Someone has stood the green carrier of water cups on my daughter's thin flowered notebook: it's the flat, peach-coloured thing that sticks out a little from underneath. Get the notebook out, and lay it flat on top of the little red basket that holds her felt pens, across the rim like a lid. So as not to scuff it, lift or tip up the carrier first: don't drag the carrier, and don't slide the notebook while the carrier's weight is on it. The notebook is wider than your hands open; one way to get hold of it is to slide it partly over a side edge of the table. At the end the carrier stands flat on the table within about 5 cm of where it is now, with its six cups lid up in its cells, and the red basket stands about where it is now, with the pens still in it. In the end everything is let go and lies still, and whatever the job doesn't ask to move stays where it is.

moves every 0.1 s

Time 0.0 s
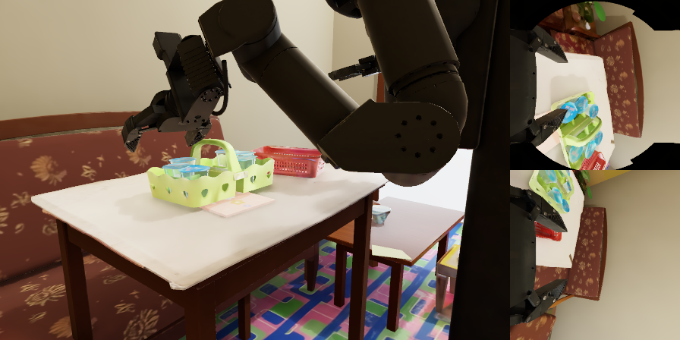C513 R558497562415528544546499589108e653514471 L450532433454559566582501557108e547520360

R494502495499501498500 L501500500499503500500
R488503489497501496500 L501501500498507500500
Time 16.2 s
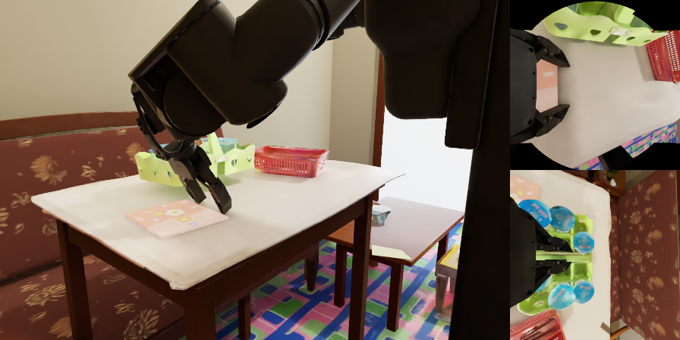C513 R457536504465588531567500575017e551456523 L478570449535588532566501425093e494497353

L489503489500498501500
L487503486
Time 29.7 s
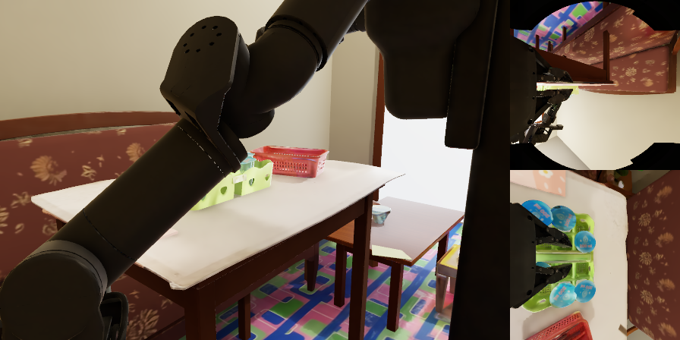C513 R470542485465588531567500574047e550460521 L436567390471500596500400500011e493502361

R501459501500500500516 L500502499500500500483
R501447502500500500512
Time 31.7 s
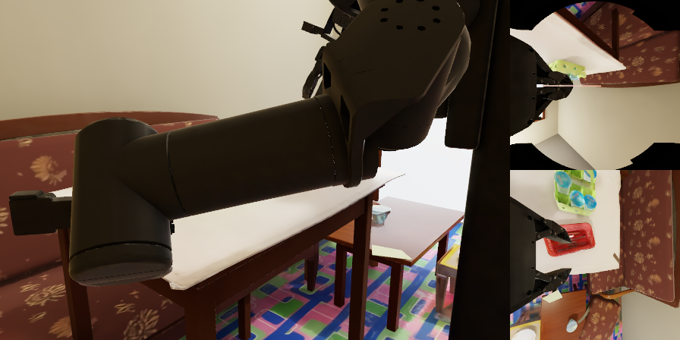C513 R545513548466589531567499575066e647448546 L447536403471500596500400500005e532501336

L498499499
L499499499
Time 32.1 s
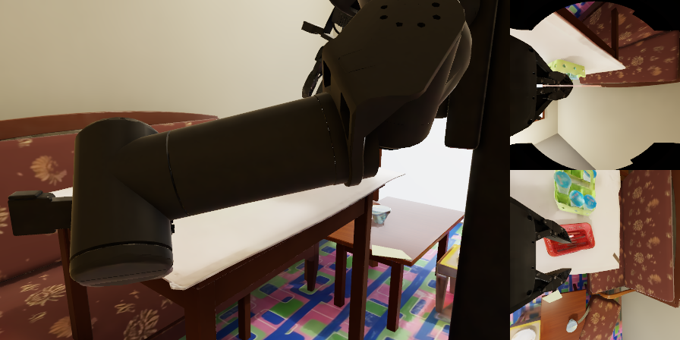C513 R545513548466588531567499575066e647448546 L447536403471500596500400500005e532501336

hold
hold
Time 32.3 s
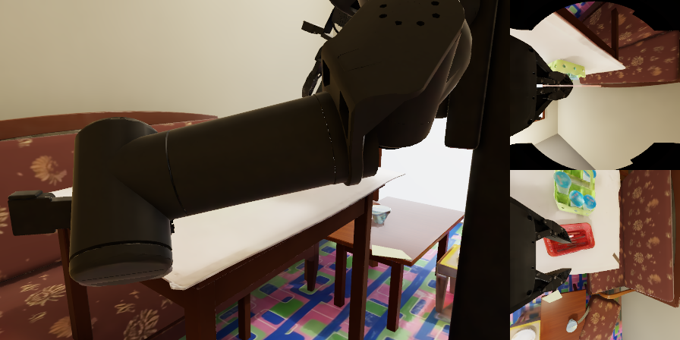C513 R545513548465588531567499575066e647448546 L447536403471500596500400500005e532501336

hold
L505497508
L511495517
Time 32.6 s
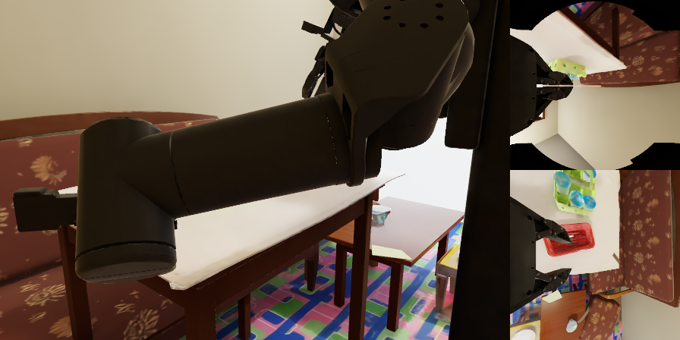C513 R545513548465588531567499575066e647448546 L448535406471500596500400500005e534501336

L522490530
L529486541
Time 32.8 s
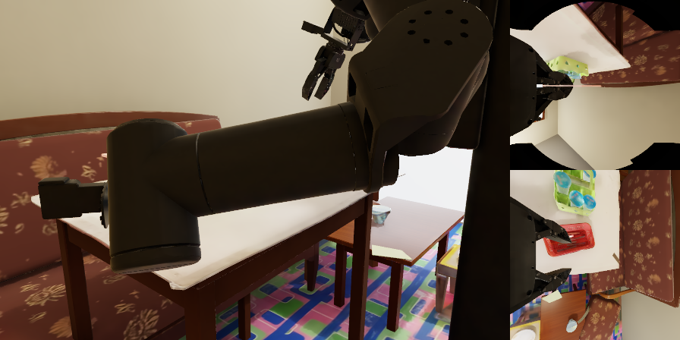C513 R545513548465588531567499575066e647448546 L453533413471501596500400501005e540504338

L537484550501499500496
L541484556
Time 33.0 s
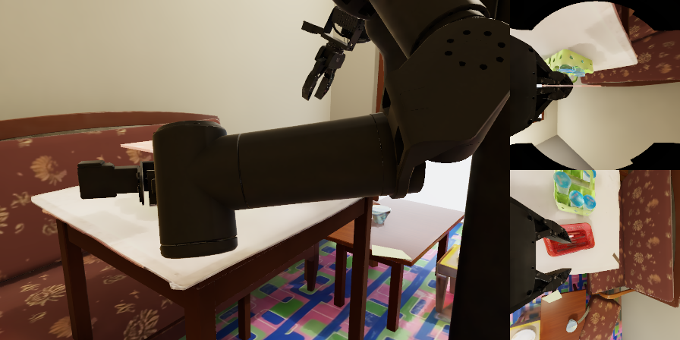C513 R545513548465588531567499575066e647448546 L460530423470501595500400501005e549506341

L544489558501499500496
L544492559
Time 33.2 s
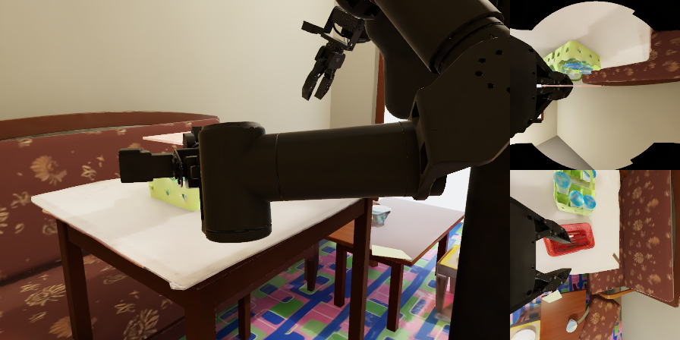C513 R545513548465588531567499575066e647448546 L469528435469501595500400501005e558509346

L546496560e539498515
L545497559501499500496e534494512
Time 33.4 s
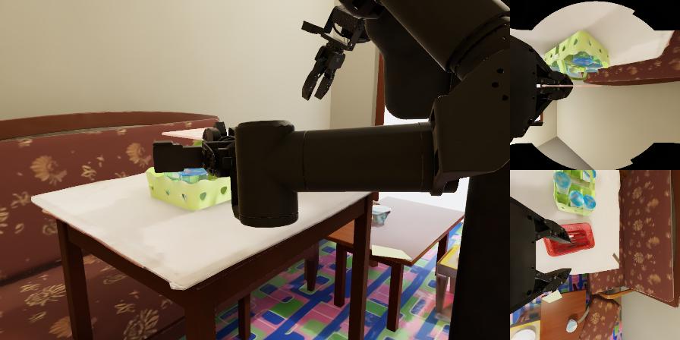C513 R545513548465588531567499575066e647448546 L477528447468500595501400501005e566509350

L549500560
L547499560
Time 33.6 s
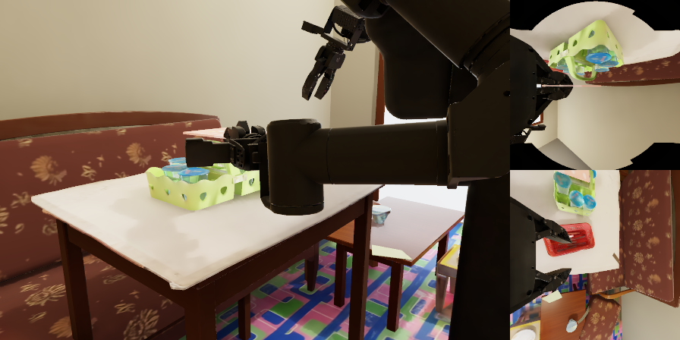C513 R545513548465588531567499575066e647448546 L487529459468501595501400501005e573508355

L545498560502499499496e524496517
L544500559e514494505
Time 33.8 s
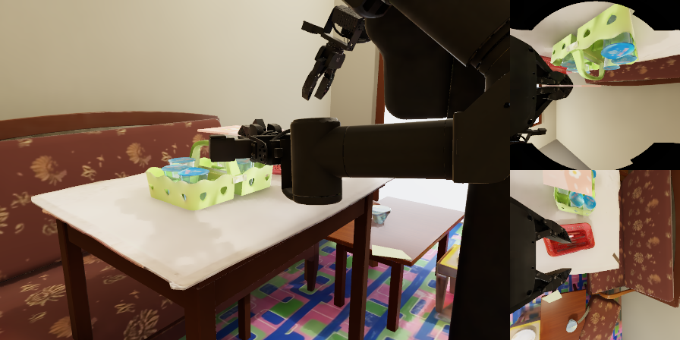C513 R545513548465588531567499575066e647448546 L495529471466501594501400501005e577508358

L549507558
L546512555
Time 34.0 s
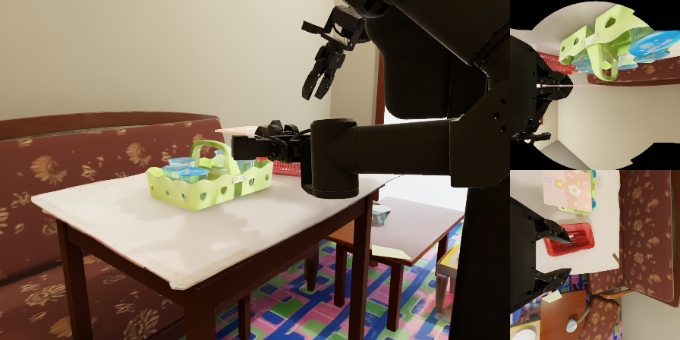C513 R545513548465588531567499575066e647448546 L504531482466500594501400501005e579508360

L543517554e496510513
L543519554e489515515
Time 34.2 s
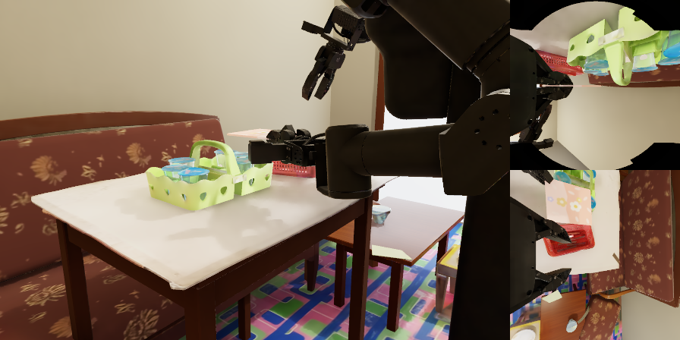C513 R545513548465588531567499575066e647448546 L512536492465500594500400500005e578510364

L543519552
L540517549
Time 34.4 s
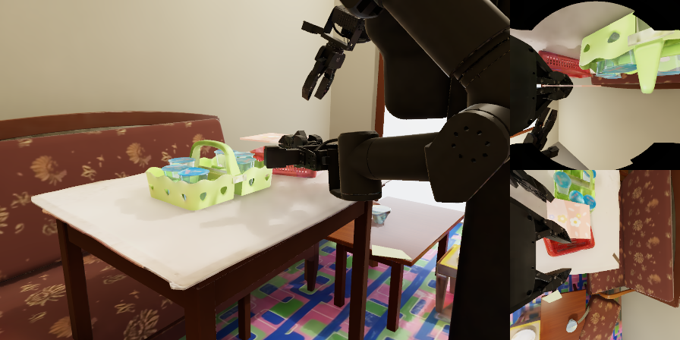C513 R545513548465588531567500575066e647448546 L520540502466500594500400500005e576513368

L528515536e484515518
L520514525e484513513
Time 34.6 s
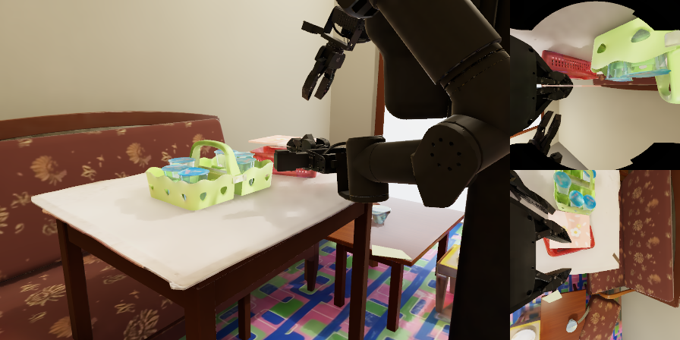C513 R545513548465588531567500575066e647448546 L525543508466500594500400500005e574516371

L510515513
L506515508
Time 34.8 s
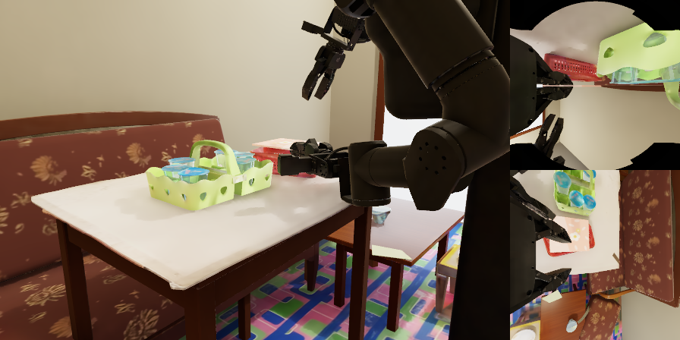C513 R545513548465588531567500575066e647448546 L527546510467500594500400500005e572518373

L500515503
L499514502e480509499
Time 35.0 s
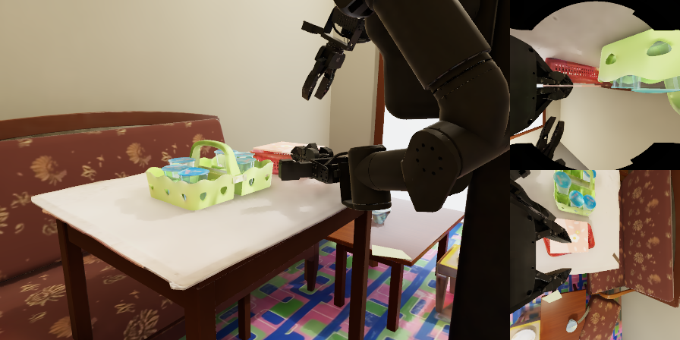C513 R545513548465588531567500575066e647448546 L527549511466500594499400500005e570518373

L498509501e481508497
L502502503
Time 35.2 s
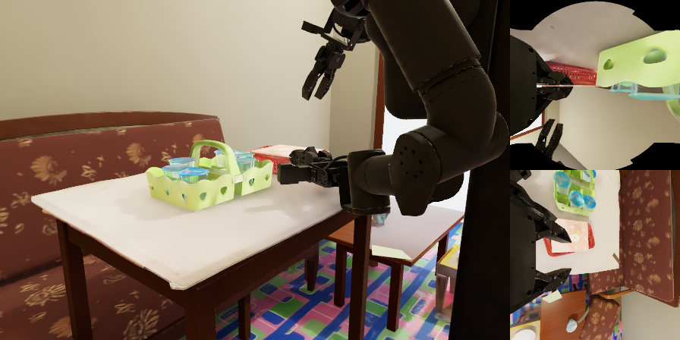C513 R545513548465588531567500575066e647448546 L527550511466500594500400500005e567520373

L502499502
hold
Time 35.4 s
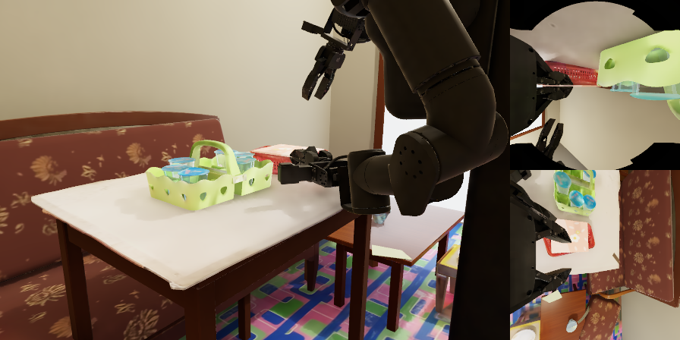C513 R545513548465588531567500575066e647448546 L527550511467500594500400500005e567520373

hold
L500500500499500500520
L500500500499500500520
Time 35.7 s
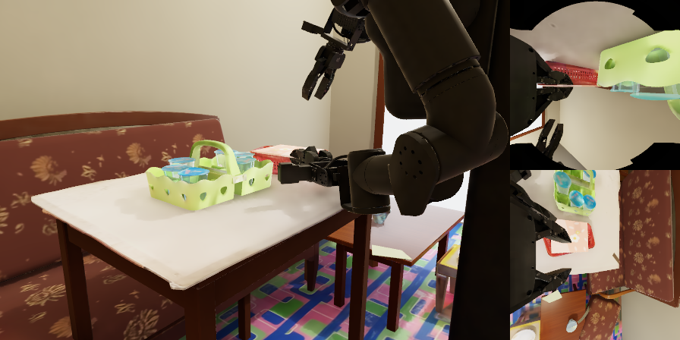C513 R545513548465588531567500575066e647448546 L527550511467500594500400500012e567520373

L500499500500500500517
L500501500500500500507
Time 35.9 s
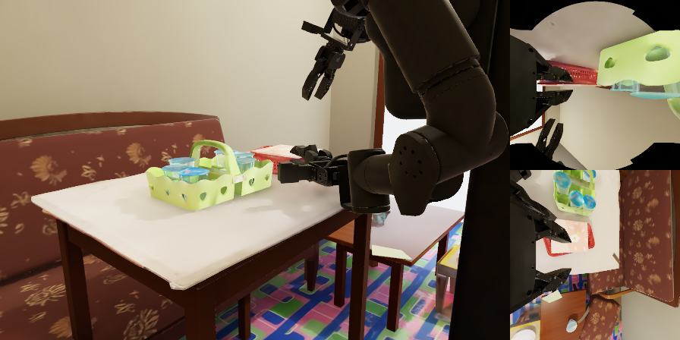C513 R545513548465588531567500575066e647448546 L527550511467500594500400500023e567520373

hold
hold
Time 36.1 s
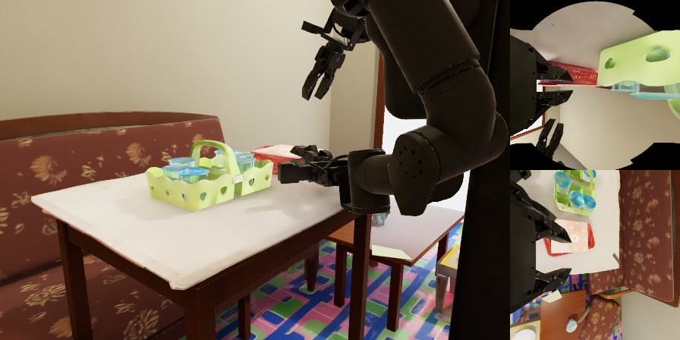C513 R545513548465588531567500575066e647448546 L527550511467500594500400500024e567520372

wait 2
L497500489
L495500477
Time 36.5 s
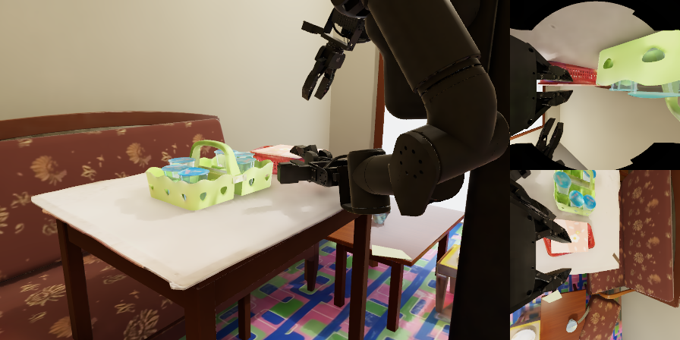C513 R545513548465588531567500575066e647448546 L527550508467500594500400500024e566519370

L492497466
L491493462e481490461
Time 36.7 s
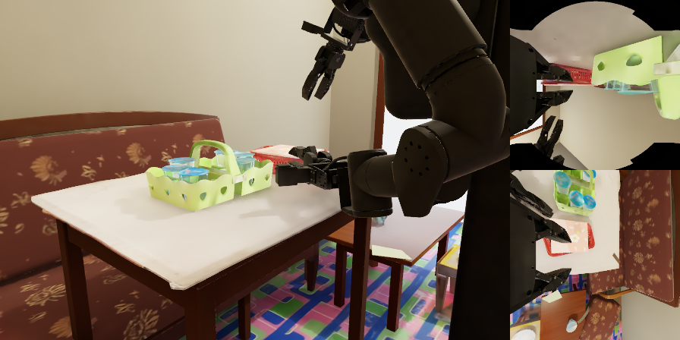C513 R545513548465588531567500575066e647448546 L524549501466500594500400500024e564517364

L489482458500499500512e478485455
L491472458500500501512
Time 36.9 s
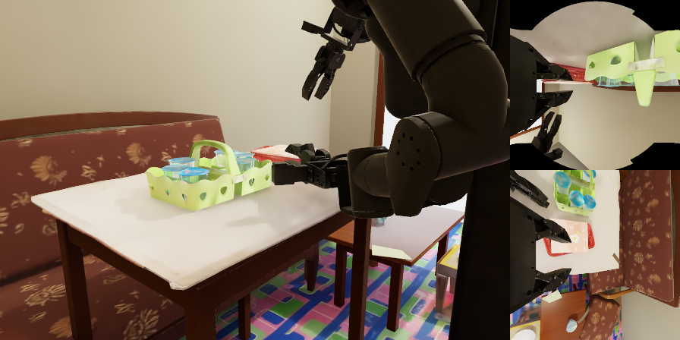C513 R545513548465588531567500575066e647448546 L522545493466500594500400500029e560514355

L493475467500501500514
L492483475500500500508
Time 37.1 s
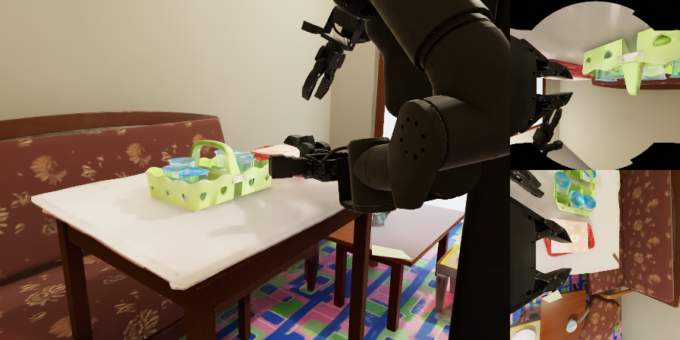C513 R545513548465588531567500575066e647448546 L520540487466500594500400500037e558510348

L496491488500500500505
L499497496
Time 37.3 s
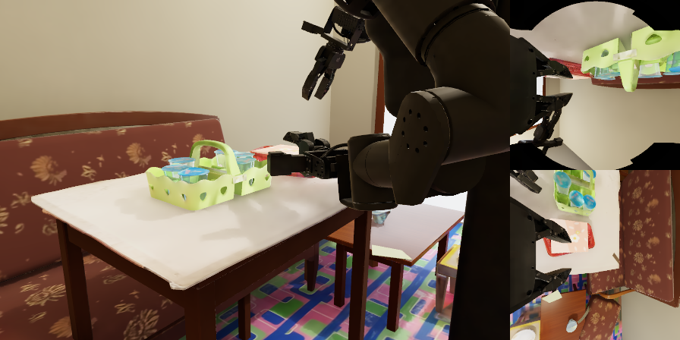C513 R545513548465588531567500575066e647448546 L520539485466500594500400500040e557509346

hold
hold
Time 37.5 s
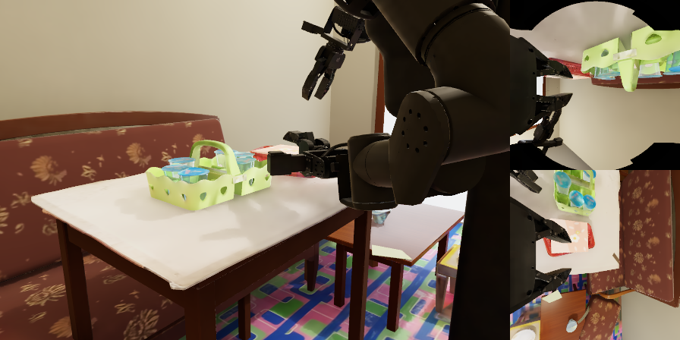C513 R545513548465588531567500575066e647448546 L520539485466500594500400500040e557509346

hold
hold
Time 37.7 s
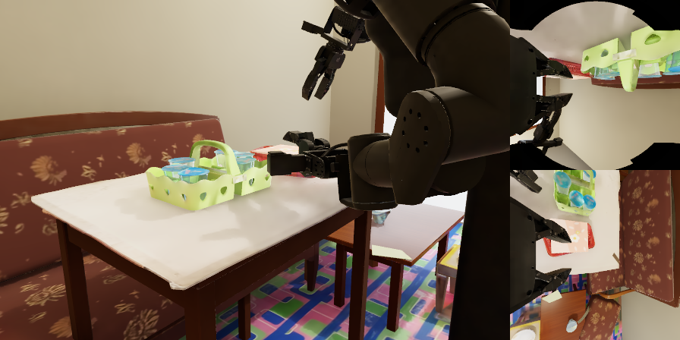C513 R545513548465588531567500575066e647448546 L520539485466500594500400500040e557509346

hold
hold
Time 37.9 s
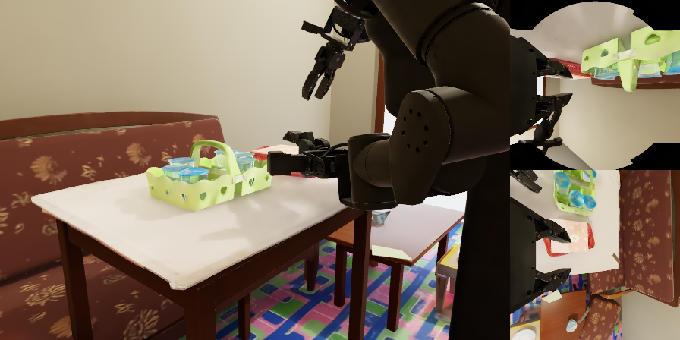C513 R545513548465588531567500575066e647448546 L520539485466500594500400500040e557509346

hold
hold
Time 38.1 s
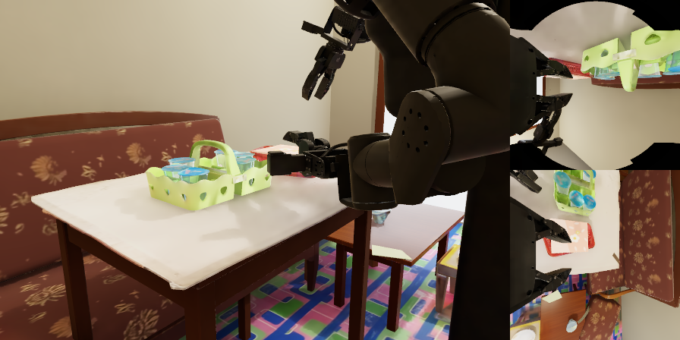C513 R545513548465588531567500575066e647448546 L520539485466500594500400500040e557509346

hold
hold
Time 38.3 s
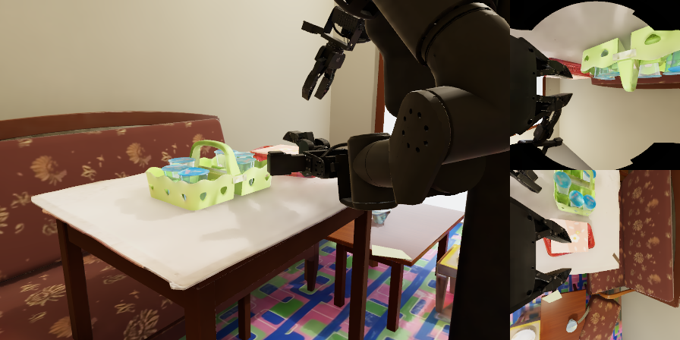C513 R545513548465588531567500575066e647448546 L520539485466500594500400500040e557509346

hold
hold
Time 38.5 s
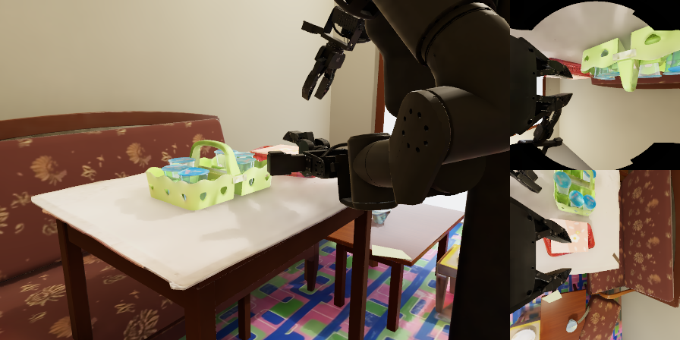C513 R545513548465588531567500575066e647448546 L520539485466500594500400500040e557509346

done
